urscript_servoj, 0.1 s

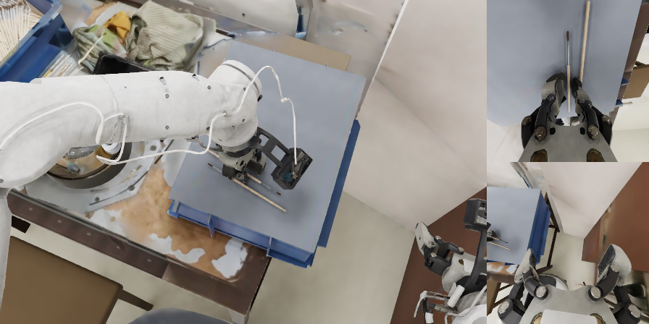R joints -67 -42 81 -136 -50 31 76, 454 -241 300, 81 13 -57, 15 -99 -1, 120. L joints -26 -73 47 -74 13 -47 -26, 477 114 145, -3 -16 -99, -98 19 0, 10. Camera 180 -4 996, 34 14 -93, 38 -92 0
servoj([-1.1720, -0.7291, 1.4095, -2.3704, -0.8745, 0.5456, 1.3309]) # right
rq_move(0) # right
servoj([-0.4561, -1.2818, 0.8161, -1.2910, 0.2206, -0.8194, -0.4479]) # left
rq_move(233) # left

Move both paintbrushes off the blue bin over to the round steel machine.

servoj([-0.4628, -1.2811, 0.8171, -1.2909, 0.2094, -0.8309, -0.4495]) # left
rq_move(204) # left
